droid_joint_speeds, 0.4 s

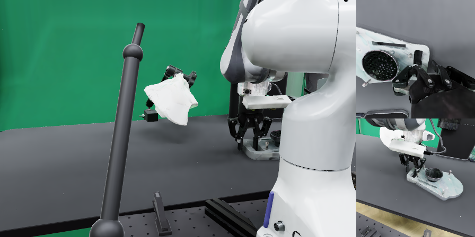R joints -29 22 13 -143 -14 163 -2, 448 -105 24, -1 0 -100, 3 100 0, 42. Camera -428 332 380, 94 -22 -27, -23 -97 2

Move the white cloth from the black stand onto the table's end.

[-0.13, -0.46, 0.26, -0.02, 0.35, -0.42, -0.21, 0.00]
